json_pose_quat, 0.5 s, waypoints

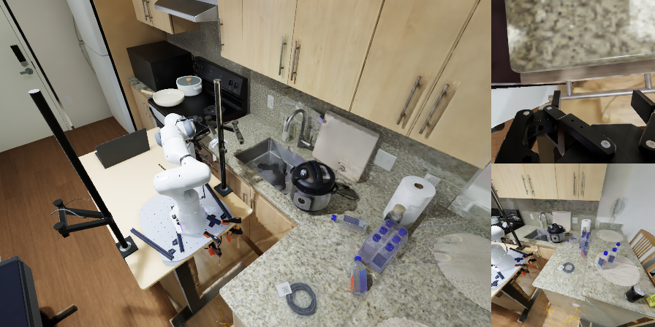R 458 659 141, 39 11 -91, -11 -98 -16, 88. Camera -324 -783 1353, 50 56 -66, 74 -67 0
{"arm": {"position": [0.458, 0.659, 0.141], "rotation": [0.070, -0.976, 0.071, -0.195], "gripper": 0.088}}

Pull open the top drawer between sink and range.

{"arm": {"position": [0.468, 0.663, 0.106], "rotation": [0.076, -0.985, -0.007, -0.151]}}
